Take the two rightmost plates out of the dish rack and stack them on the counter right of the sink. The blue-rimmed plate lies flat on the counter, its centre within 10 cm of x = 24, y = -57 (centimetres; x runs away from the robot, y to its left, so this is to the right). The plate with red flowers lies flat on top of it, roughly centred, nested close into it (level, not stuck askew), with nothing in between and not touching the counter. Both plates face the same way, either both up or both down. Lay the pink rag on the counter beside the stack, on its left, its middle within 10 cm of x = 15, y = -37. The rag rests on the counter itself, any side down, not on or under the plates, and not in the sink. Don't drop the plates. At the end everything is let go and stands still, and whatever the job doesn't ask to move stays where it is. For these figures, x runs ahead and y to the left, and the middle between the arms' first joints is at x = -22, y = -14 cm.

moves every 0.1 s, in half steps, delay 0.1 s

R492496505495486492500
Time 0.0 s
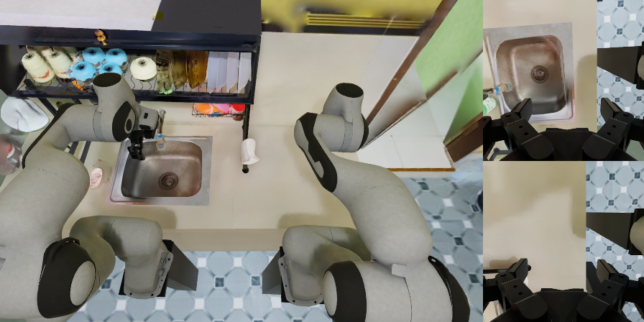C561 R570707371500600498494498400085e562620255 L414707379499600500494500400085e410621261

R487492509489472487500
R481490514484460479500
R477488518478454476500
R478488520476452474500
R480488520476450472500
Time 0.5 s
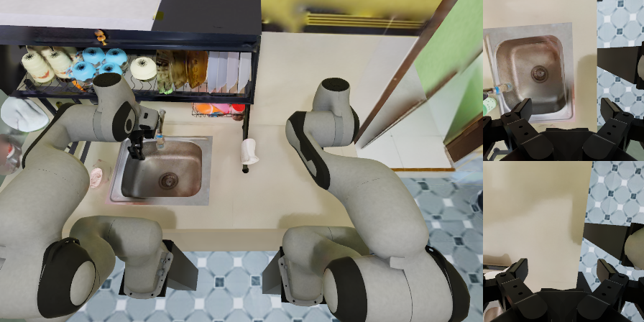C561 R566705373510599493515492401085e563618259 L414707379499600500494500400085e410621261

R482488522474450472500
R484488519474452472500
R484488521474452472494
R482486522474452472494
R480486522474452472500
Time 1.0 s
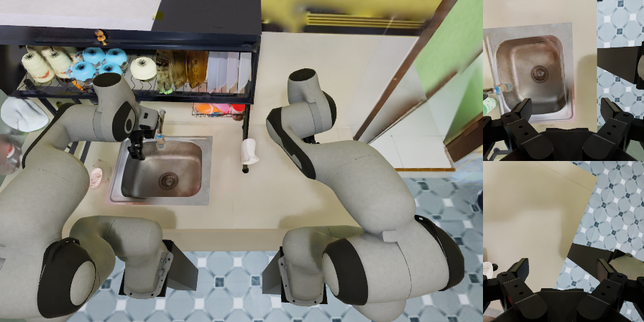C561 R562703376529595487541476412079e562615269 L414707379499600500494500400085e410621261

R480484522474452472500
R480484522474454472500
R478484522473454470500
R478484522471454470500
R476484524471454470500
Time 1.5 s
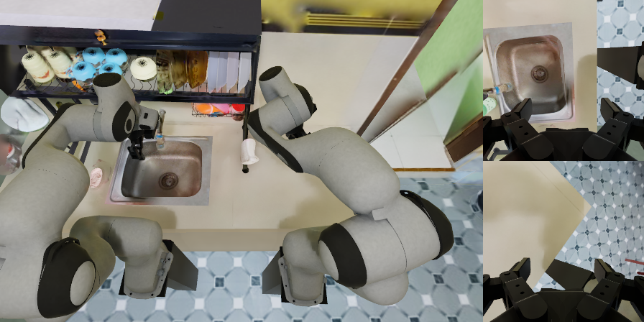C561 R558700379546588486558459429079e561613277 L414707379499600500494500400085e410621261

R474484524471456470500
R474482524471456470500
R474482524471456470495
R472482526471456468495
R470482527471456468500
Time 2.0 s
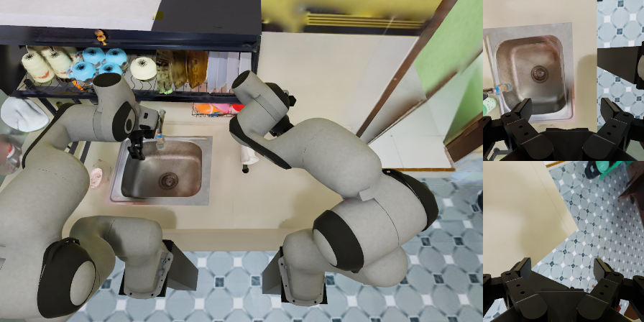C561 R552698383563577490566440455076e559613285 L414707379499600500494500400085e410621261

R470482527471458468500
R468482527471458468500
R468480527471458466500
R466480527471458466500
R464480527471460466500
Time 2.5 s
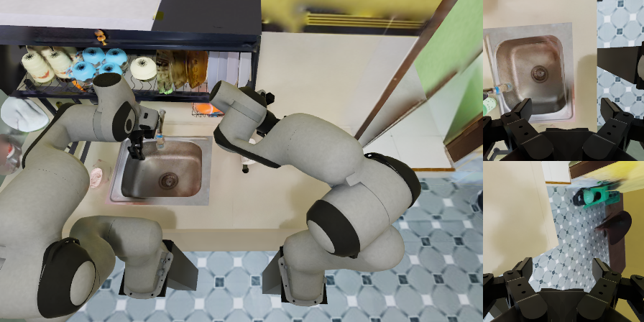C561 R546695387577563499562423484074e556613293 L414707379499600500494500400085e410621261

R462480527471460466495
R462480527471460466495
R462480527471460466500
R460480527473462464500
R460480525473462464500
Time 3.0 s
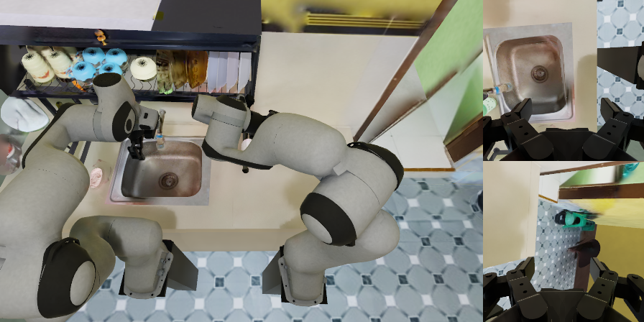C561 R539692391587549512548413512069e552613299 L414707379499600500494500400085e410621261

R458480526473462464500
R456482526471462462500
R456480526471462462500
R454480526473464462494
R454480526473464462494
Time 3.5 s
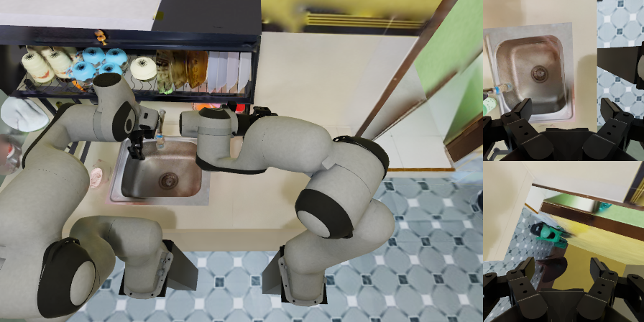C561 R531689395590533529521410538067e549615303 L414707379499600500494500400085e410621261

R454480526473464462495
R452480526473464460500
R452480524473466460500
R452480522474466458500
R452482522474466458500
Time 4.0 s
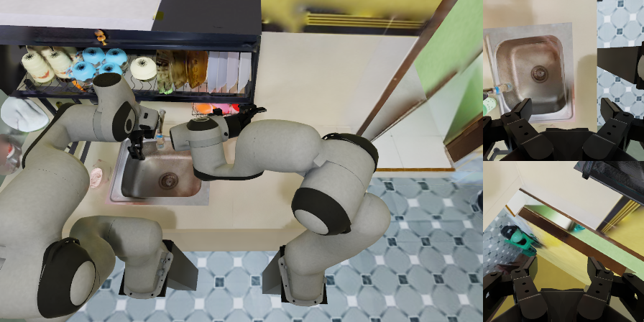C561 R523686400587522544494415553062e547615305 L414707379499600500494500400085e410621261

R454482520474466458500
R454484520474466458494
R452484520474464458494
R450486520474464458495
R448488522475462460500
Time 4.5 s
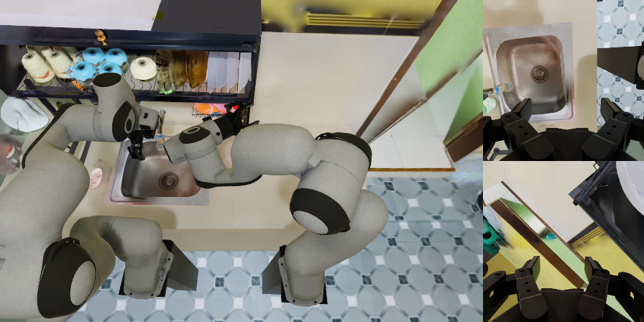C561 R513682404579509561461432562056e545616305 L414707379499600500494500400085e410621261

R446490523475462460500
R446488523474462458500
R448486520474464458500
R447484519476464458500
R447482519476464458495
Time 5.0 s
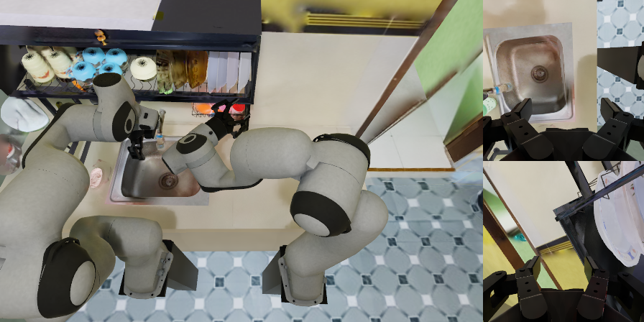C561 R502680409566503575434454560055e545616304 L414707379499600500494500400085e410621261

R447480517476462458495
R451480514478464458495
R457482512481468461500
R467484511485474467500
R481490508490482477500
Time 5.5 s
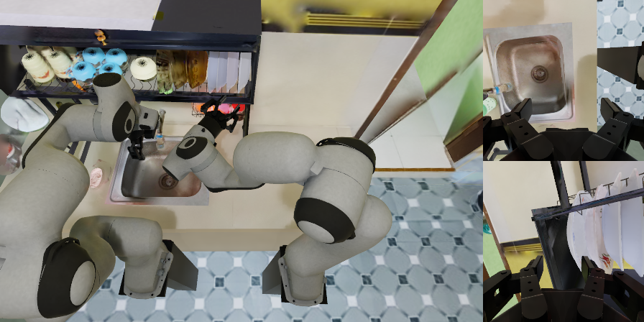C561 R493677411552501586417477551048e546615302 L414707379499600500494500400085e410621261

R487492509492484481500
R489496509493486483500
R489496511493486483500
R489494511493486483500
R489494511493486483500
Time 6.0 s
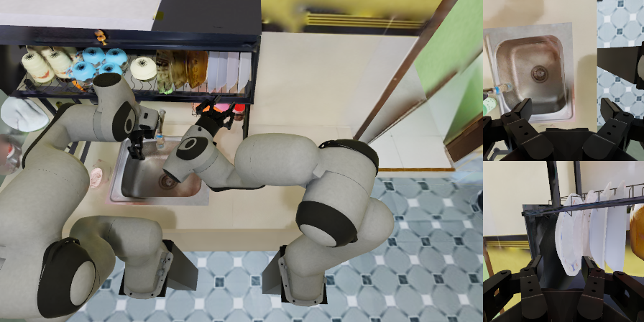C561 R488676412545501589411489544048e547615300 L414707379499600500494500400085e410621261

R489492511493486483500
R495494508495488486500
R501496506497492490500
R504498506499494494500
R504500506499494494500
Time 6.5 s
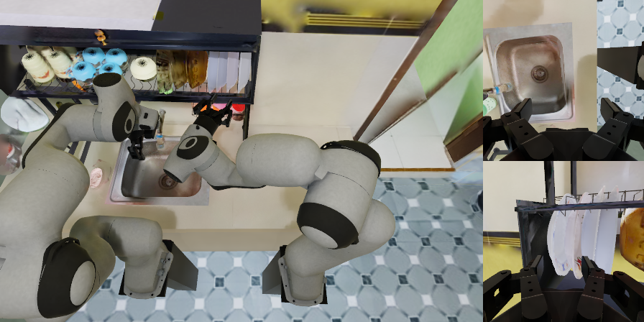C561 R486675413541502591409495541048e548614299 L414707379499600500494500400085e410621261

R504500506499494494500
R506500505500494496500
R506498503
R506498501
hold
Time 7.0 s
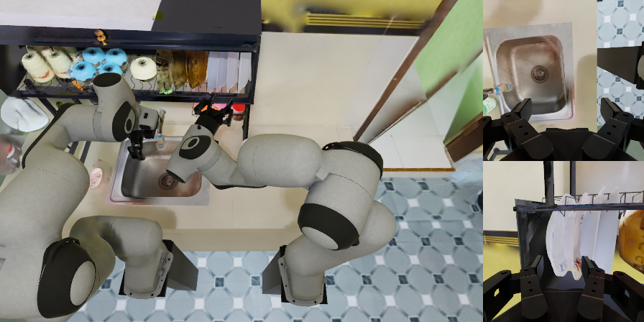C561 R487676414539501592408497539048e548614299 L414707379499600500494500400085e410621261

hold
hold
hold
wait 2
R514502519500500500494
R531502536500500500494
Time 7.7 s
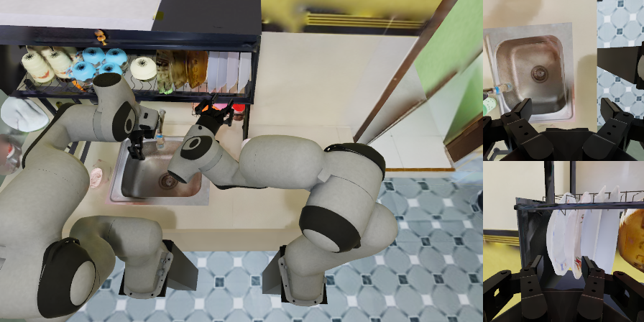C561 R487675414538501592408498538047e549614298 L414707379499600500494500400085e410621261

R546504550500502500492
R555504556
R549502552500502502495
R540502545
R527500536
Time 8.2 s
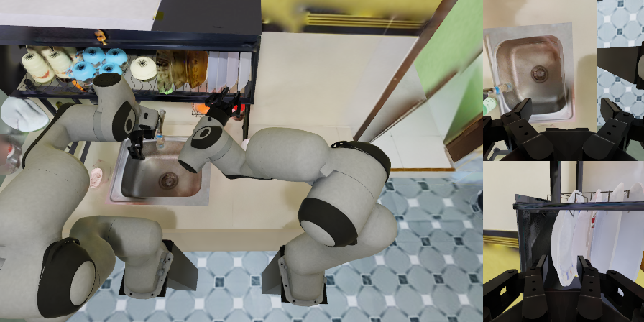C561 R496676424539501592408499539036e550614299 L414707379499600500494500400085e410621261

R517500531
R511500529
R509500529
R507502534
R507502536
